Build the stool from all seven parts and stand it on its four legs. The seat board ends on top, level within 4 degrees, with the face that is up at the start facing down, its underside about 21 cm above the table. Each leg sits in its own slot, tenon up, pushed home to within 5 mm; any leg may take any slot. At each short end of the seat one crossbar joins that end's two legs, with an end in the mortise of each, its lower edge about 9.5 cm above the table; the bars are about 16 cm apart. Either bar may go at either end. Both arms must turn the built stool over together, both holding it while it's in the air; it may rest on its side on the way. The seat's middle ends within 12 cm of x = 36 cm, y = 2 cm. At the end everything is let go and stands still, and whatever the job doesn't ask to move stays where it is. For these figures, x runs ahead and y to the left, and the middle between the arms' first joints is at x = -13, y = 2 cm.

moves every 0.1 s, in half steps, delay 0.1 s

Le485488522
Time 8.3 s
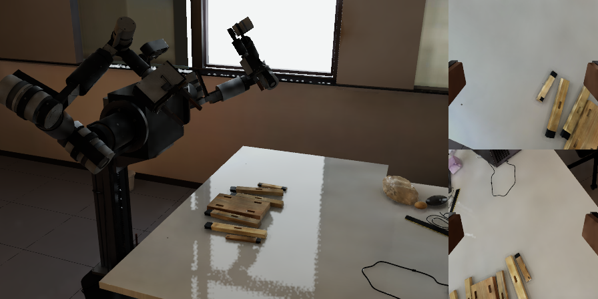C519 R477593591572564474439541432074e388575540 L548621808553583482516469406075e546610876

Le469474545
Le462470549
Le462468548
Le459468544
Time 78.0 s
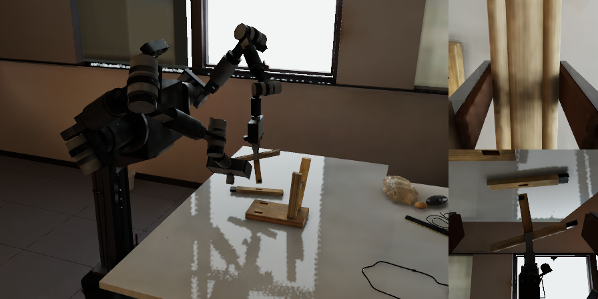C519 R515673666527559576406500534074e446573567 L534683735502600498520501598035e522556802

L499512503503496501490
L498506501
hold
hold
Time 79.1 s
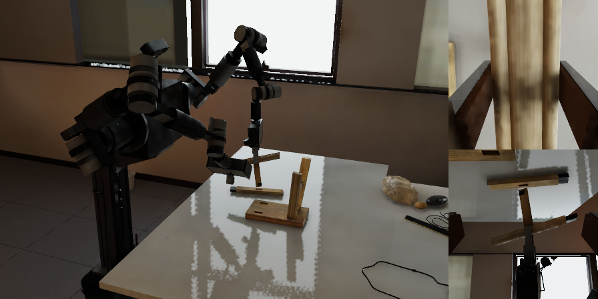C519 R515673666527559576406500534074e446573567 L534686735502600499518500598035e522557800

L501514502
L501508502
L500508500
L500510500
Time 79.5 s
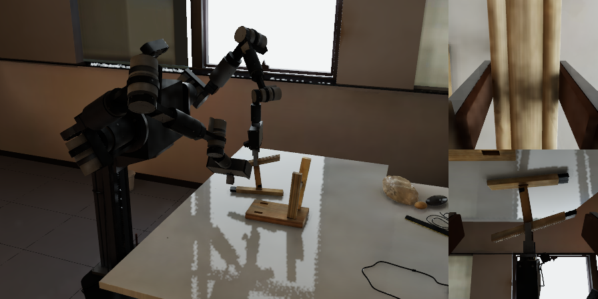C519 R515673666527559576406500534074e446573567 L534689735502600500518500598035e523559798

L500510500
L502512499
L503512501
L501510502
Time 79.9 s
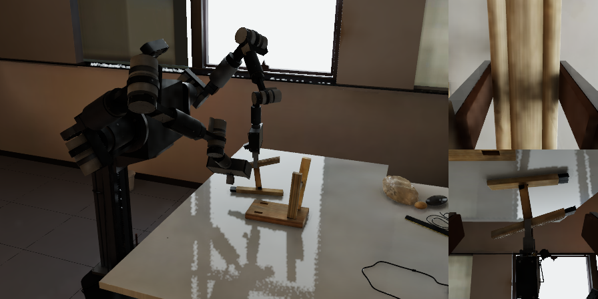C519 R515673666527559576406500534074e446573567 L535691735502600500518500598035e523560797

L500506500
hold
hold
hold
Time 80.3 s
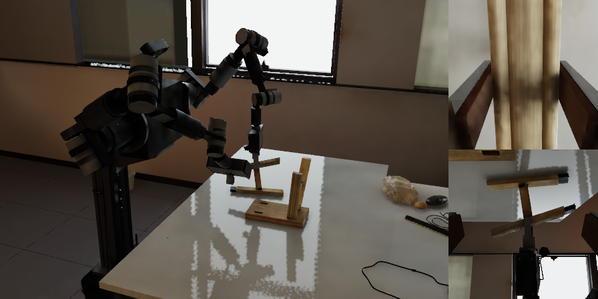C519 R515673666527559576406500534074e446573567 L535692735502600500518499598035e523560797

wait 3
L500502500
L500504500
L500506500
L500508500
L500508500
L501506502
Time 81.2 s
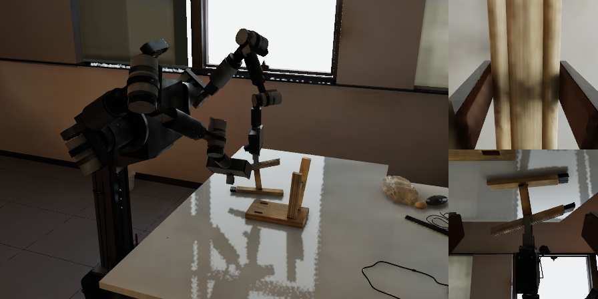C519 R515673666527559576406500534074e446573567 L535693735502600500518500598035e524561796

L501506502
hold
hold
hold
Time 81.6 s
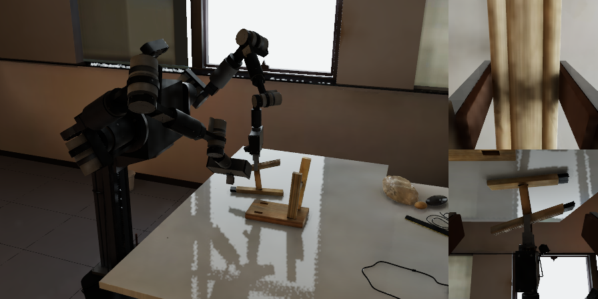C519 R515673666527559576406500534074e446573567 L535693735502600500518500598035e524561796

hold
L500496500
L500490500
R500500500501502502500 L500472500
R502500499503502503500 L500456500
R503500497514510514486 L502446499498502501490
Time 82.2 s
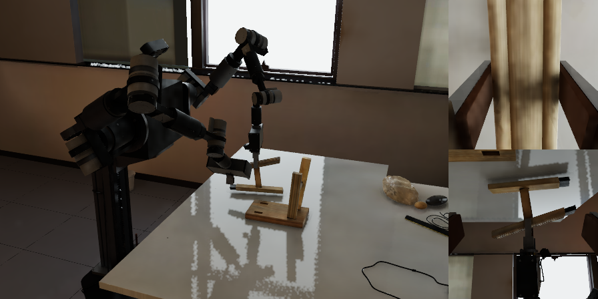C519 R515673666527559576406499534074e446575565 L535688735502600501518499598035e523559799

R507502495521518522486 L501444497495502504490
R511504494534524535494 L500448494484504508490
R513504493545528548500 L501450491476506511490
R516506490547528555500 L500468483466508518490
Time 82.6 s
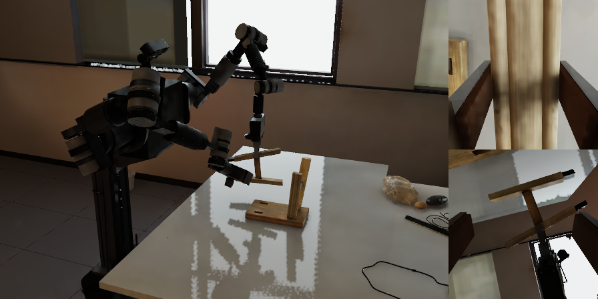C519 R516673665527547584418465545061e447586558 L535676734496599490521510597035e527559813

R518506490551528558500 L499486475453510523490
R518506490552524562500 L499496468445510526490
R518506490551520565500 L499502462442510527490
R518508490548514564500 L499506460441510525490
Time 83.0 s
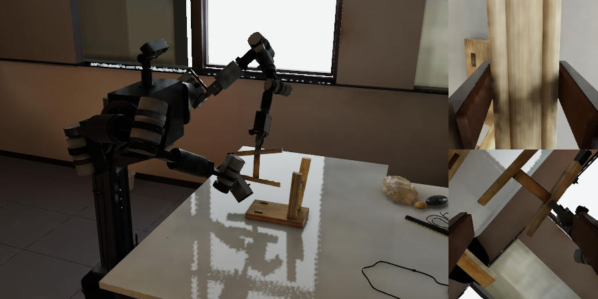C519 R520674664526524594454418534061e449603552 L535674726477585453523551583035e543579837

R516508490550510563500 L500504458437510527490
R514508493540506554500 L501504455437508527490e549716584
R513506493533502544500 L502508457438506524490
R509504495521500529500 L502508457440506523490
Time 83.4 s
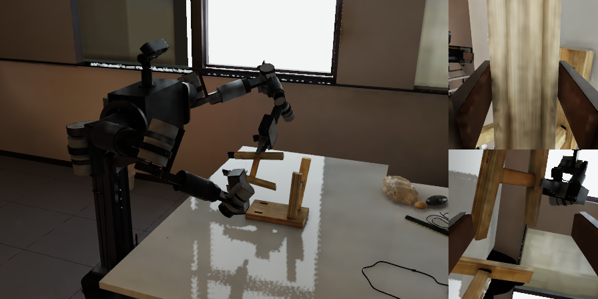C519 R522675662524504597493400506061e452615551 L535674716460548422516587546035e553620855

R505504496512500515500 L504508456442504523490
R502500499507500508500 L501510455450502520490
L500512458459502517490
L499506462472500510490
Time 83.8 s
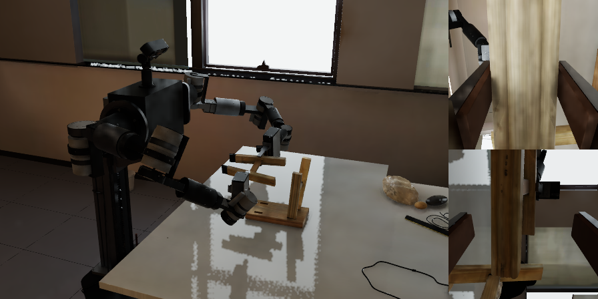C519 R523675662523501597500400500061e453619552 L536675706453510412504600509035e551656855

L499506466481500507490
L500504477491500503490
L500504483
L501500491
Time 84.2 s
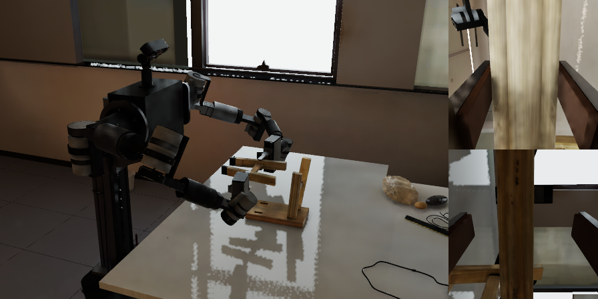C519 R523675662524500597500400500061e453619552 L536676701453501412501600501035e549667849

L501498496
hold
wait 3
Le510476499
Le520448497
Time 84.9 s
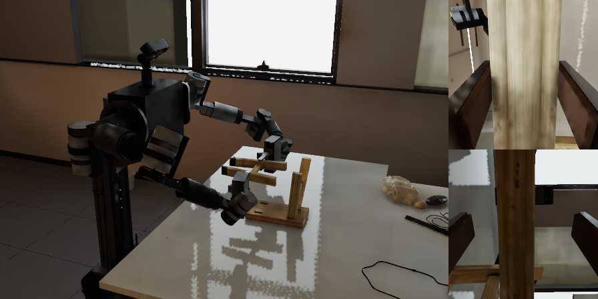C519 R523675662524500597501400500061e453619552 L536676700453501412501600501035e550663848

Le523436494
Le524430489
L501504502e524422485
L503508503e523416481
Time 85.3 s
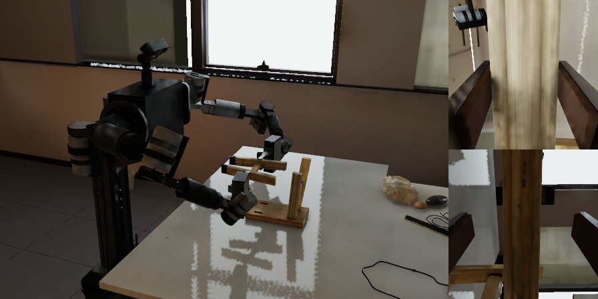C519 R523675662524500597501400500061e453619552 L535675700452500412500600500035e554652846

L507508502e524412477
L510508503e522408471
L510506503e516418473
L513506502
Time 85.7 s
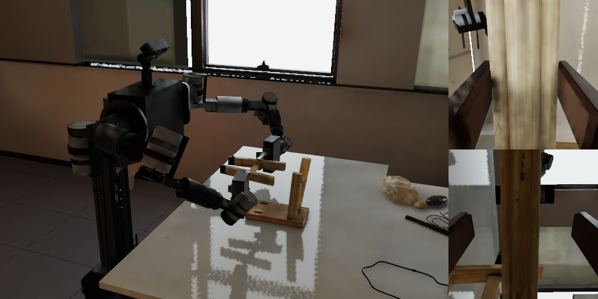C519 R523675662524500597501400500061e453619552 L535675700452501412501600500035e557643844

L512506504
L510504503
L507502502
L504500501
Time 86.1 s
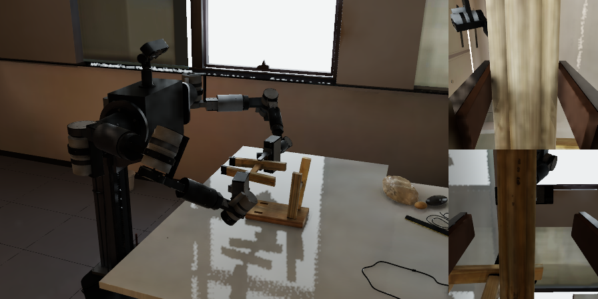C519 R523675662524500597501400500061e453619552 L536676700453501412501600501035e557639843

hold
hold
hold
hold
